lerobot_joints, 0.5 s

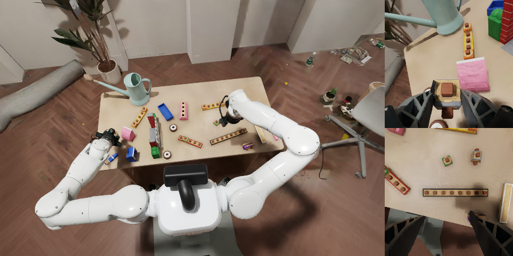R joints 43 -37 -47 -104 151 59 -40, 422 -244 251, 13 4 -99, 30 -95 0, 60. L joints 8 3 17 -107 -59 22 2, 457 423 153, 71 -2 -70, -38 -85 -37, 31. Camera -138 -21 1304, 46 -1 -89, -6 -100 -2
{"right_j1.pos": 42.8, "right_j2.pos": -36.6, "right_j3.pos": -47.4, "right_j4.pos": -103.7, "right_j5.pos": 150.7, "right_j6.pos": 58.8, "right_j7.pos": -39.7, "right_grip.pos": 73, "left_j1.pos": 7.8, "left_j2.pos": 3.1, "left_j3.pos": 17.5, "left_j4.pos": -107.1, "left_j5.pos": -59.4, "left_j6.pos": 21.9, "left_j7.pos": 1.6, "left_grip.pos": 38}

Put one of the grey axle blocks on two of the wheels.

{"right_j1.pos": 42.8, "right_j2.pos": -36.6, "right_j3.pos": -47.4, "right_j4.pos": -103.7, "right_j5.pos": 150.7, "right_j6.pos": 58.8, "right_j7.pos": -39.7, "right_grip.pos": 74, "left_j1.pos": 9.4, "left_j2.pos": 4.1, "left_j3.pos": 20.8, "left_j4.pos": -98.9, "left_j5.pos": -71.0, "left_j6.pos": 14.5, "left_j7.pos": 0.4, "left_grip.pos": 0}
